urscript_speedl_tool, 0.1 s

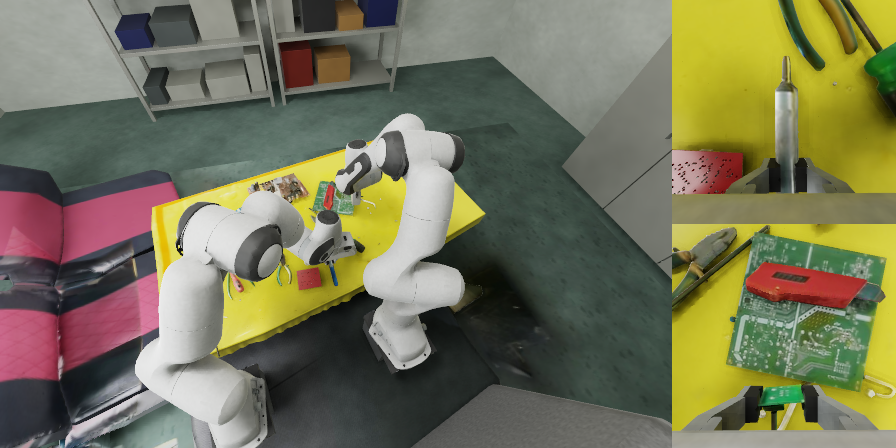R 80 983 884, 1 100 2, -4 -2 100, 32. L -24 1014 556, 1 100 -2, 97 0 24, 11. Camera 1056, 0 81 59, 100 0 0

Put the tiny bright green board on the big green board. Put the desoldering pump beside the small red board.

speedl(in_tool([0.127, 0.025, 0.040, 0.00, 0.00, 0.00]), a=5) # right
rq_move(255) # right
speedl(in_tool([0.001, 0.001, 0.048, 0.00, 0.00, 0.00]), a=5) # left
rq_move(255) # left
